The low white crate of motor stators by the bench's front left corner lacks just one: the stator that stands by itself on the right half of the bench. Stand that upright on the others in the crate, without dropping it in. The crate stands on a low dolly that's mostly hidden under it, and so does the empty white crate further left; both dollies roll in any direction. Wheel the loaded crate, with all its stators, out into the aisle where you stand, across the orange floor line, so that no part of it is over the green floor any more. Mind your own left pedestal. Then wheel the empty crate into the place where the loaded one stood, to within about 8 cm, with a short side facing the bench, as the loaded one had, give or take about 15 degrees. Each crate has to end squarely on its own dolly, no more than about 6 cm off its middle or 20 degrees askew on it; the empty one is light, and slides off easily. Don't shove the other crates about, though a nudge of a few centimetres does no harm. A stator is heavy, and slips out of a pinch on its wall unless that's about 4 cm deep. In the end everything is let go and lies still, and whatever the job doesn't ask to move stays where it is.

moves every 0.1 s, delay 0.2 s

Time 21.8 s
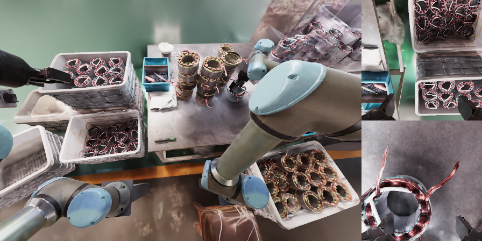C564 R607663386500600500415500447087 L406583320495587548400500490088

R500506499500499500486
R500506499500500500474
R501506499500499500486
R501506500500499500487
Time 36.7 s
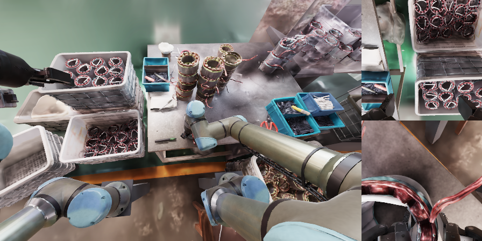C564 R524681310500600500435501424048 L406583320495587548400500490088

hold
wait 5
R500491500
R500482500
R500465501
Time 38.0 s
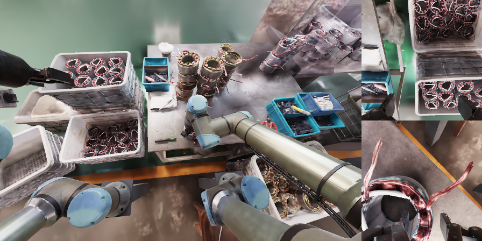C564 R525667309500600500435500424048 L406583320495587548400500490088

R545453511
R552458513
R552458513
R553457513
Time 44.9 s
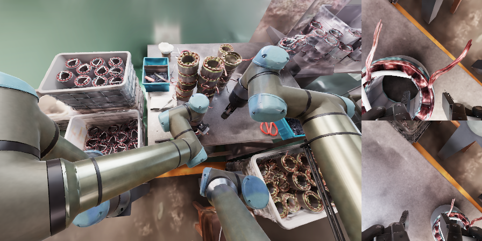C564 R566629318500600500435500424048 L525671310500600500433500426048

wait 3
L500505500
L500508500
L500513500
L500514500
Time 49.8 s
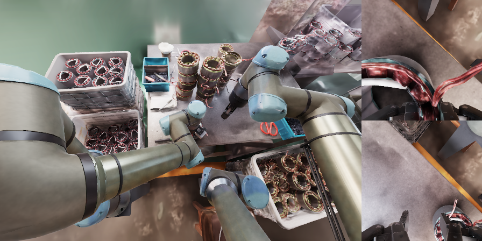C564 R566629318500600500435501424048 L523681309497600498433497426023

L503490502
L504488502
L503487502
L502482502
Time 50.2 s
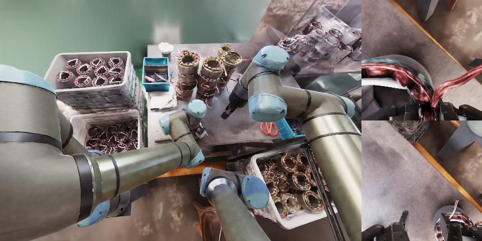C564 R566629318500600500435501424048 L523679308497600498433497426023

L501478502
L496473503
L492472504
L482472505
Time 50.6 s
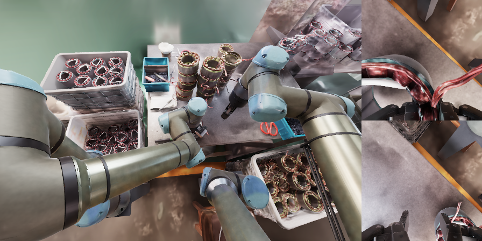C564 R566629318500600500435501424048 L521673309497600498433497426023

L476472506
L468471506
L464471506
L460469506
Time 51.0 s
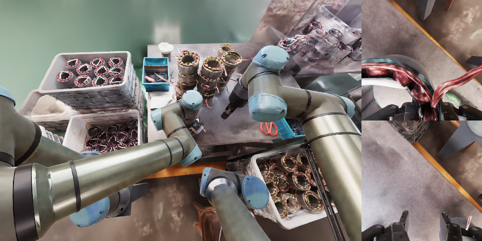C564 R566629318500600500435501424048 L513665310498600498433497426023

L458468507
L457467507501500498490
L457467507
L457467507
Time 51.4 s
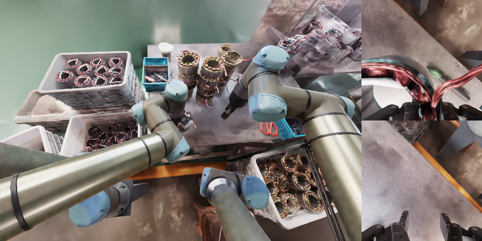C564 R566629318500600500435501424048 L498655312498600498433497426023

L458468506
L462470506
L466471506502500498490
L471475506
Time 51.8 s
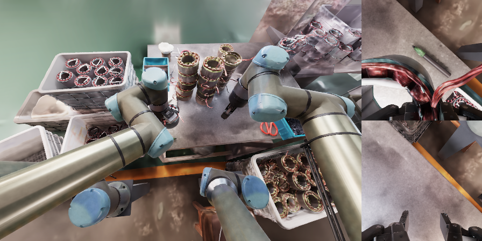C564 R566629318500600500435501424048 L482645314498600498433498426023

L474477506
L479481505
L482481505
L486485504
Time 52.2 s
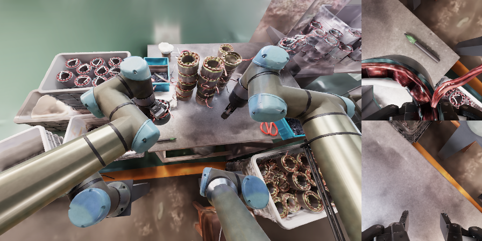C564 R566629318500600500435501424048 L472638315499600499433499426023

L489487504
L495491503
L499493503
L502495502
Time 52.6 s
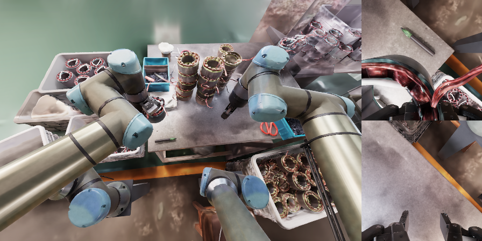C564 R566629318500600500435501424048 L467635316499600499433499426023

L502496502
L501496502
L501496502
L501496502
L502498501
L501498501
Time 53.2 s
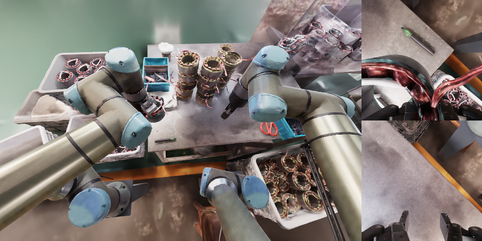C564 R566629318500600500435501424048 L467634316500600499433499426023

hold
hold
hold
hold
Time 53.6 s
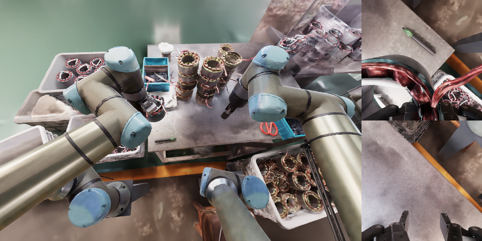C564 R566629318500600500435501424048 L467633317500600500433500426023

L500500501
L499502503500501500490
L497503506500502500490
L495506510500504500490
L493507514500505500490
L491509518500506500490
L488510521500507500490
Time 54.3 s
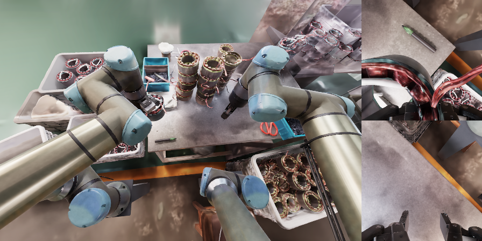C564 R566629318500600500435501424048 L465635320500600500429500429023

L486513523500509500490
L483515525500510500490
L480517527500511500490
L476518530500511500490
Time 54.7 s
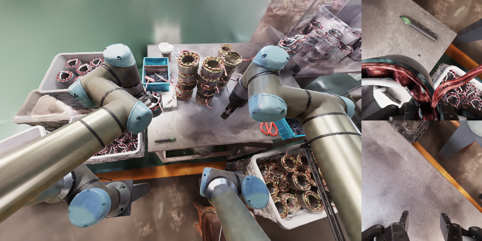C564 R566629318500600500435501424048 L461639328500600500423500436023

L473520531500512500490
L470523532500512501490
L466525532499513501490
L461528532499514500490
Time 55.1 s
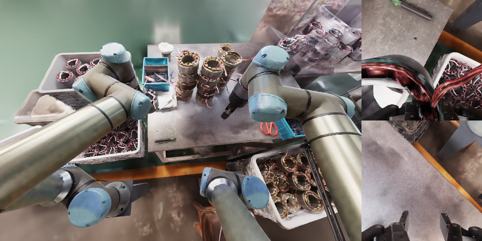C564 R566629318500600500435501424048 L452645339500600500415500448023

L456529531499515500490
L453532529500516500490
L449533529500516500490
L445536526500516500490
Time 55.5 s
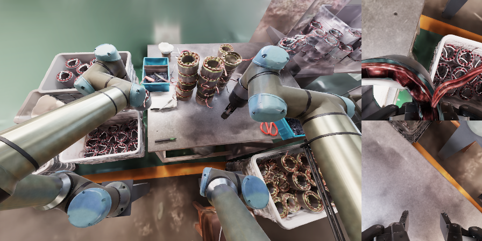C564 R566629318500600500435501424048 L435657352499600500406499467023

L442537523500516500490
L439540519500517500490
L435541516499517500490
L433543512499517500490
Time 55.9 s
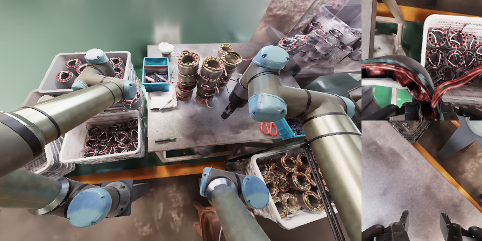C564 R566629318500600500435501424048 L413670360499600501401499487023

L433543507499516500490
L431545502500516500490
L431545497499516500490
L431546492499517500490
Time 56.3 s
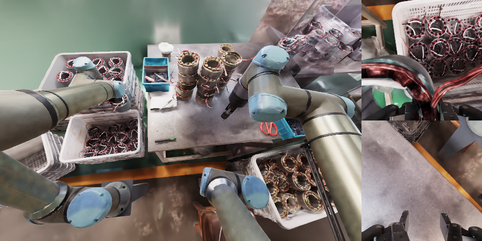C564 R566629318500600500435501424048 L392683364499600500400499505023

L432546488499517500490
L433547484500516499490
L435546480500515499490
L438546476499515499490
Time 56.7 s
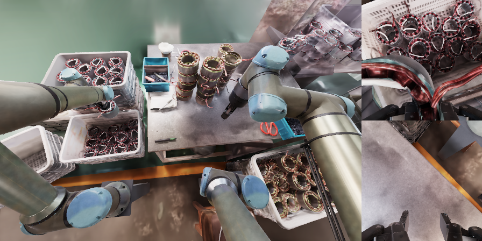C564 R566629318500600500435501424048 L367699361499600500403499525023

L441544473499515500490
L445544470499514500490
L449542468500513500490
L453541467499513499490
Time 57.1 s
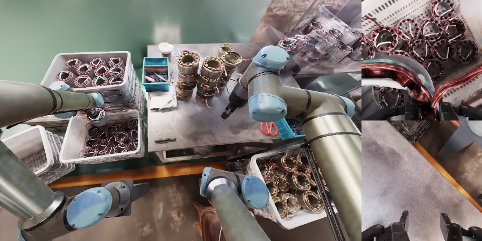C564 R566629318500600500435501424048 L342716351499600500410499544023

L457538466499512499490
L462535467499511499490
L466533467500510500490
L471530469500510500490
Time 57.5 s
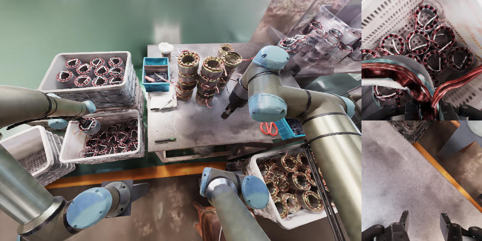C564 R566629318500600500435501424048 L328728342500600500417500556023

L475528471500509499490
L479524474499507499490
L483520478499506499490
L488516481499504500490
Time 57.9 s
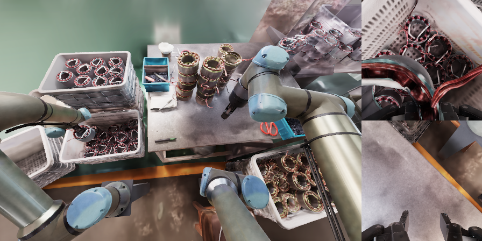C564 R566629318500600500435501424048 L318737332500600500424500565023

L492513485500504500490
L496509490
L500505494
L503503496
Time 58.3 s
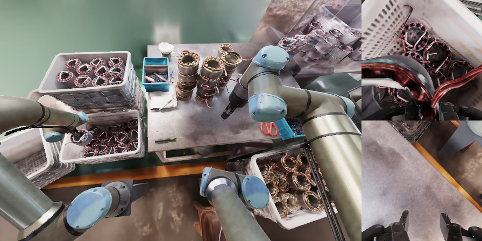C564 R566629318500600500435501424048 L313741327499600501427499568023

L503502497
L503502497
L503502497
L502502498
L502502499
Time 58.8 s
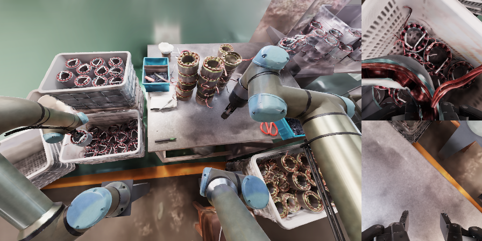C564 R566629318500600500435501424048 L313742327499600500427499568023

hold
hold
hold
hold
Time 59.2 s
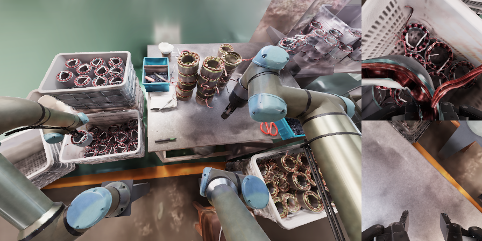C564 R566629318500600500435501424048 L314742326500600500427500569023

L499506499
L499512499
L498516499
L497515500
L497515500
L497516500
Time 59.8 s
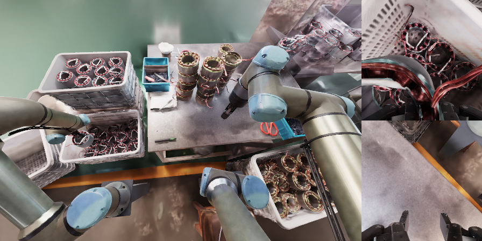C564 R566629318500600500435501424048 L314748326500600500427500569023

L498517500
L497516500
L498516500
L497515500
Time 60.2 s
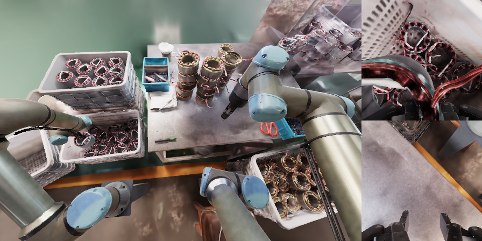C564 R566629318500600500435501424048 L313753326500600500427500569023

L498516500
L497515500
L497516500
L497516499
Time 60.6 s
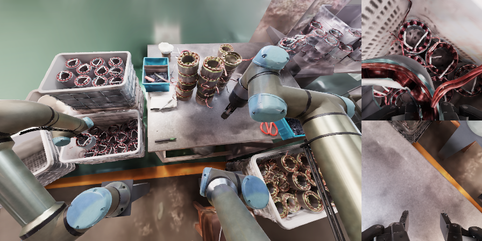C564 R566629318500600500435501424048 L313759326500600500427500569023

L498517499
L498516499
L497516500
L497515500
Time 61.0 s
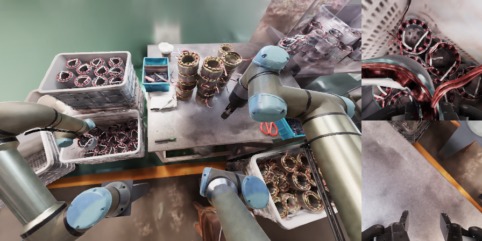C564 R566629318500600500435501424048 L312765325500600500427500569023

L497516500
L498515500
L498516500
L498516500
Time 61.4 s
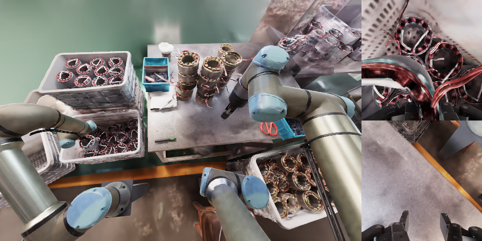C564 R566629318500600500435501424048 L311770325500600500427500569023

L498517500
L498516500
L499516500
L499516500
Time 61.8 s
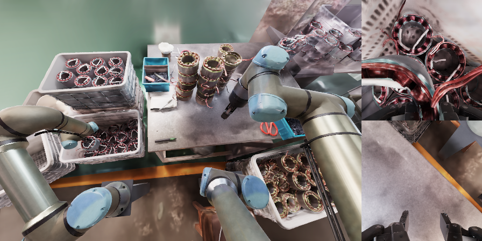C564 R566629318500600500435501424048 L311776325500600500427500569023

L499516500
L499515500
L499515501
L499516501
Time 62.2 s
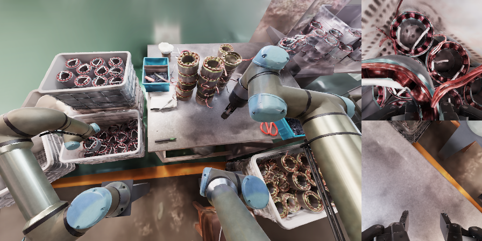C564 R566629318500600500435501424048 L311783325500600500427500569023

L499517501
L499516500
L499516500
L500516500
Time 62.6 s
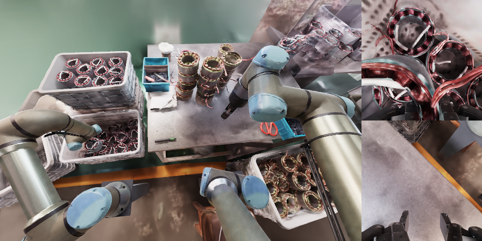C564 R566629318500600500435501424048 L311789325500600500427500569023

L500516501
L500515501
L499510501
L499509501
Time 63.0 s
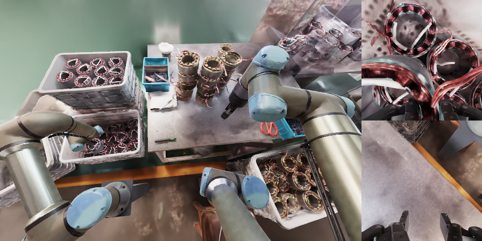C564 R566629318500600500435501424048 L311794325500600500427500569023

L499509501
L499511501
L500510500
L499509500
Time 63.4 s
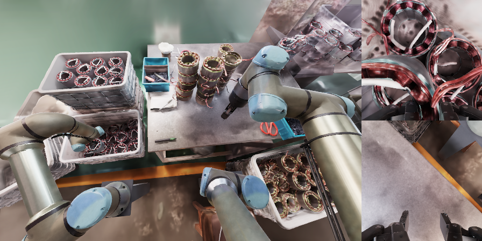C564 R566629318500600500435501424048 L311798325500600500427500569023

L499508500
L499507501
L499506501
L499505501
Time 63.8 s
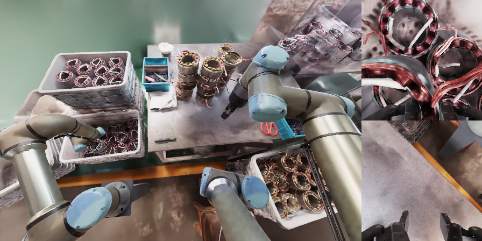C564 R566629318500600500435501424048 L311800325500600500427500569023

L499505501
L500505500
L500505500
L500504500
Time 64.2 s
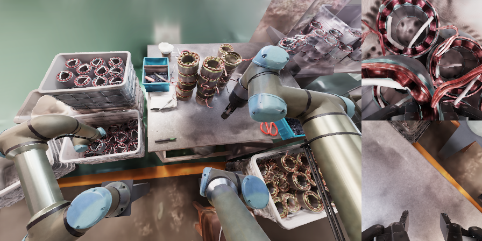C564 R566629318500600500435501424048 L311802325500600500427500569023

L499503501
L499503501
L499503501
L499503501
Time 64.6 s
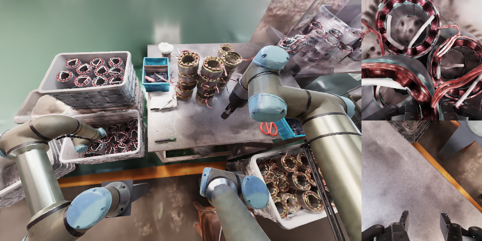C564 R566629318500600500435501424048 L311803325500600500427500569023

L499503501
L500503500
L500503500
L500502500
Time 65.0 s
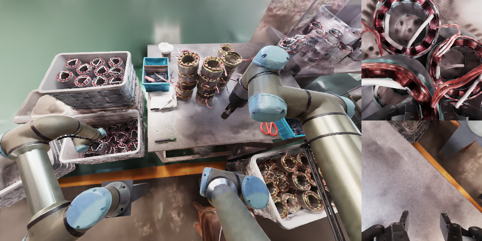C564 R566629318500600500435501424048 L311805325500600500427500569023

L499502501
L500503500
L499503501
L500503500
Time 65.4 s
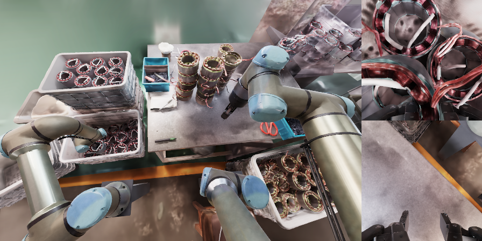C564 R566629318500600500435501424048 L311806325500600500427500569023

hold
hold
hold
hold
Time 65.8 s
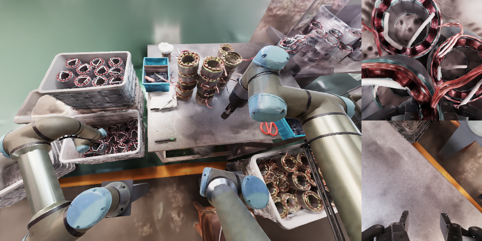C564 R566629318500600500435501424048 L311806325500600500427500569023

hold
L499501501
L500502500
L500503500
L501503499
L500503500
L500503500
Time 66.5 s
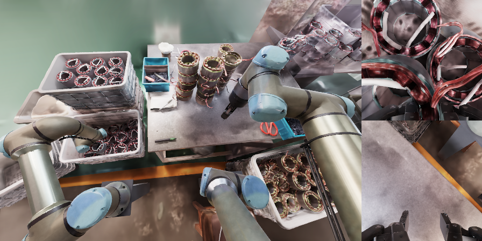C564 R566629318500600500435501424048 L311807325500600500427500569023

L500503500
L501503499
L500503500
L500503500
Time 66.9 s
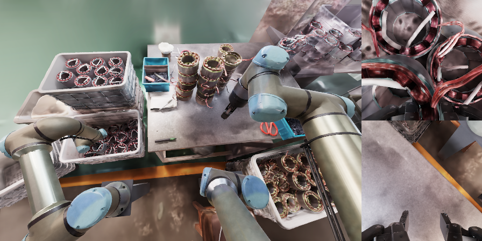C564 R566629318500600500435501424048 L311808325500600500427500569023

L500503500
L501503499
L500500500
hold
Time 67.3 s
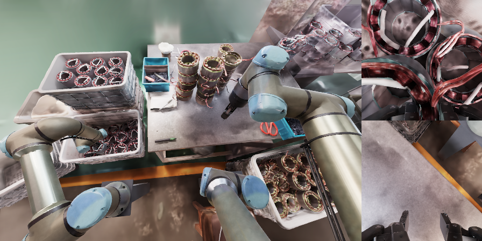C564 R566629318500600500435501424048 L311809325500600500427499569023

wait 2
L500500500500500500525
L500500500500500500525
L500500500500500500525
L500500500500500500518
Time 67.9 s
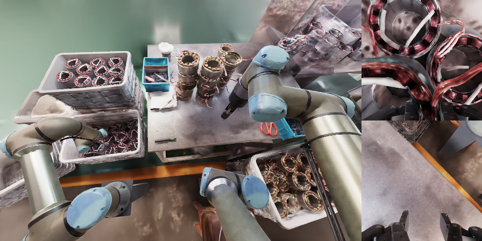C564 R566629318500600500435501424048 L311809325500600500427500569036

L500500500500500500506
hold
L500501499
L500501499
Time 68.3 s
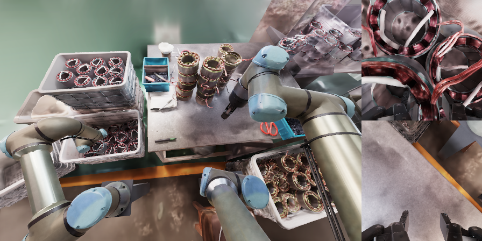C564 R566629318500600500435501424048 L311809325500600500427499569048

L500501500
L501501499
L501501499
L501501499
L501492499
L501482499
L500466500
L499456502
L495455493500508500483
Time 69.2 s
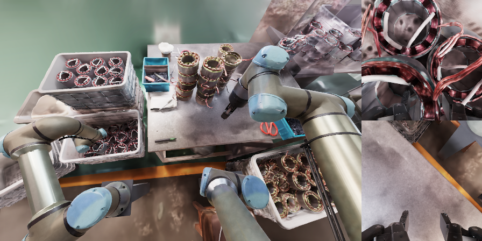C564 R566629318500600500435501424048 L311804325500600500427500569048

L491459484500516500483
L483462469500522500467
L479462460500522500480
L475461452500521500469
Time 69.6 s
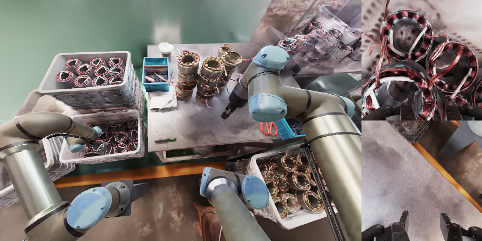C564 R566629318500600500435501424048 L308789320500600500439500579031

L474460451500521500483
L474460452501521500486
L475461453501522500500
L481469462500522500500
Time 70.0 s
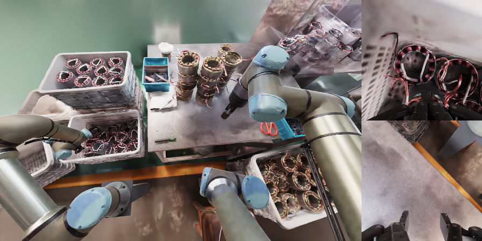C564 R566629318500600500435501424048 L298773301500600500465500594000

L485476471500522501500
L492487485500514501500
L496493493500506500500
L499498500
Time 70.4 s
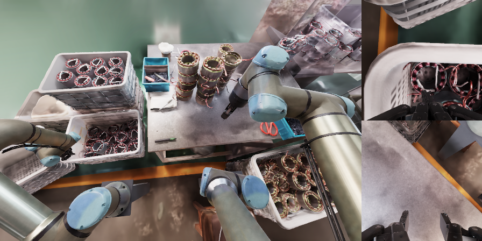C564 R566629318500600500435501424048 L293766291500600501487499599000

hold
L498498501
L499499501
hold
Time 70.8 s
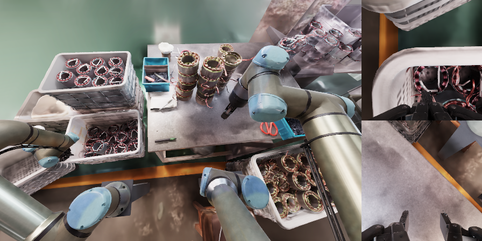C564 R566629318500600500435501424048 L292766291500600500487500599000

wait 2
L496499496500501501500
L492498491500503501500
L489497487500504501500
L490498486500504500500
L490498486500503500500
L490498486500504500500
L491498488500503500500
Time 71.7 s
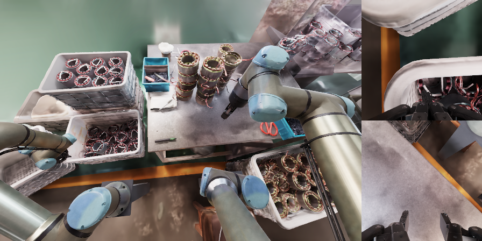C564 R566629318500600500435501424048 L289765286500600500492500600000

L495499491
L499500493
L502500494
L503500494
